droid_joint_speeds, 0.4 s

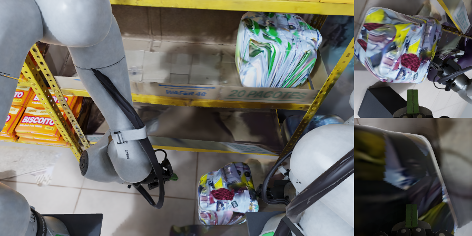R joints -48 94 8 -99 85 151 -111, 266 -371 118, 28 58 -77, -30 -71 -64, 1. L joints -19 56 -13 -136 -145 132 96, 252 -21 352, 16 -71 -69, 43 -57 70, 0. Camera -113 -15 1230, 58 -2 -82, -2 -100 1

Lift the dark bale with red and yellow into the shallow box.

[0.09, 0.05, 0.07, -0.04, 0.24, 0.02, -0.25, 1.00, -0.06, 0.25, 0.06, 0.25, 0.02, 0.02, 0.01, 1.00]
